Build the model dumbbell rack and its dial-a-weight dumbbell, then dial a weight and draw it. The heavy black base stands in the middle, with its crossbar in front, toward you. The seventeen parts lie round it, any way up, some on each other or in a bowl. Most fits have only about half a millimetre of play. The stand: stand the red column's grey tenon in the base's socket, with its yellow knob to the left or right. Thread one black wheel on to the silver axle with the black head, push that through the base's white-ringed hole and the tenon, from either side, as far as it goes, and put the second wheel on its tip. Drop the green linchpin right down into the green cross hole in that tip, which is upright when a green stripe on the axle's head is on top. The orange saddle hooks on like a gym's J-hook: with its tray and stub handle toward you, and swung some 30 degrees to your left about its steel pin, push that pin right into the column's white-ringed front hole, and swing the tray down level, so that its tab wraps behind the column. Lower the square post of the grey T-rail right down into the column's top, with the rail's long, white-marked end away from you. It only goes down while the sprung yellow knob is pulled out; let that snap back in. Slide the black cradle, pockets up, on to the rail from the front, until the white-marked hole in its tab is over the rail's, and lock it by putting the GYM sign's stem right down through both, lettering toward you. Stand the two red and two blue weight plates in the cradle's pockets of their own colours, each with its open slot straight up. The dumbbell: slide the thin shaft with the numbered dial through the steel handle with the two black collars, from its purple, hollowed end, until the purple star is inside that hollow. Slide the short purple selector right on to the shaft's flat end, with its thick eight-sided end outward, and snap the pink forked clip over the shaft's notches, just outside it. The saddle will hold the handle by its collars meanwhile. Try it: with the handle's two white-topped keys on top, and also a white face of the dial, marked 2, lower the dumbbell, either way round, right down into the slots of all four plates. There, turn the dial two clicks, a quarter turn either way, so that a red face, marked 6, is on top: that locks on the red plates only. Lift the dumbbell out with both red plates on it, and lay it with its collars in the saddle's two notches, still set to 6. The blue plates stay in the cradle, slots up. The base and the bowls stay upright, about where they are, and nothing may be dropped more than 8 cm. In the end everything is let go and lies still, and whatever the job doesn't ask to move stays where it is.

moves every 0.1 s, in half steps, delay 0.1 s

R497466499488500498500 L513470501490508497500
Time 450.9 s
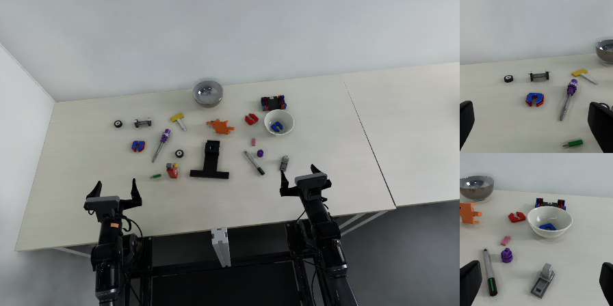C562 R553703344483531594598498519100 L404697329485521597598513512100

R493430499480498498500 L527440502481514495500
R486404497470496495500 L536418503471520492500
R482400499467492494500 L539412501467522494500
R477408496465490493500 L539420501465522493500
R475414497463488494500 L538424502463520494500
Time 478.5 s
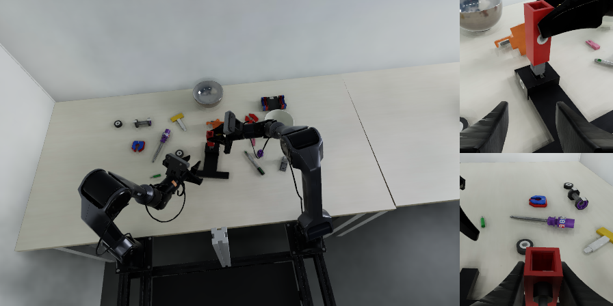C562 R475718386406534506506499600026 L461726363542544579587505451041

R499518498
R498516496
R498512496
R498510496
R498510496
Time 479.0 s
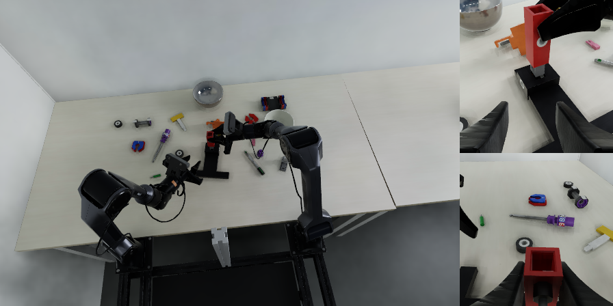C562 R475720387406534506506499600026 L461726363542544579587505451041

R498510496
R498510496
R499510498
R501508497
R501504497
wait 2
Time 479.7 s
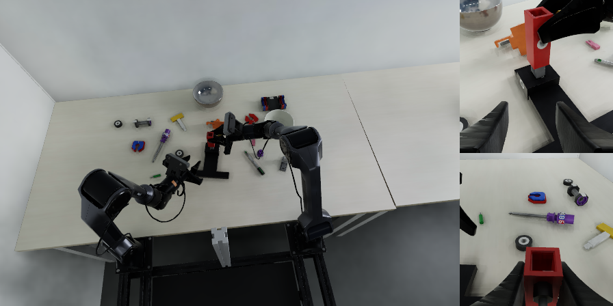C562 R475721387407535507507499600026 L461726363542544579587505451041

R499506498
R499510498
R499514498
R500516500
R500516500
R500516500
R500514500
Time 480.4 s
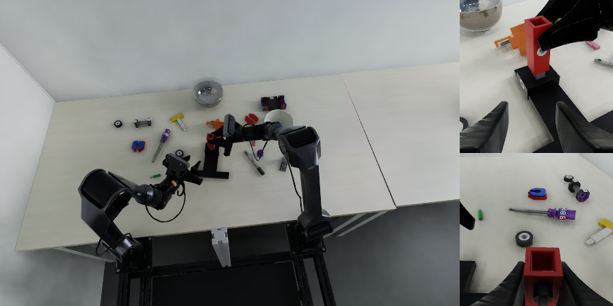C562 R475724387407536507507499600026 L461726363542544579587505451041

R500514500
R500514500
R500514500
R500512500
R500508500
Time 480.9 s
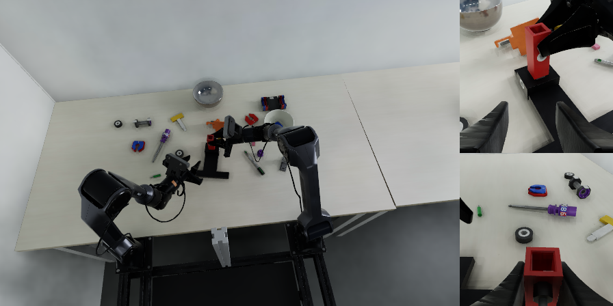C562 R475726386407536506507499600026 L461726363542544579587505451041

R500500500
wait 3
R500500500500500500514 L495474483501502502500
R500500500500500500509 L493450466502504504500
R500500500500500500507 L492456464
L487462451498506505500
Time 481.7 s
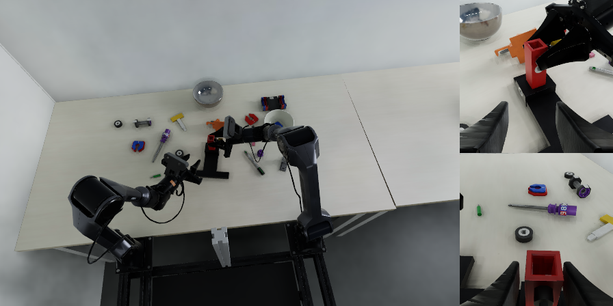C562 R475726387407536507507499600035 L461718361543541580586506450041

L485462441495508504500
L487472451495506504500
R515486500 L487476443494508502500
R532474500 L485476433493510503500
R528474499 L486484445494508502500
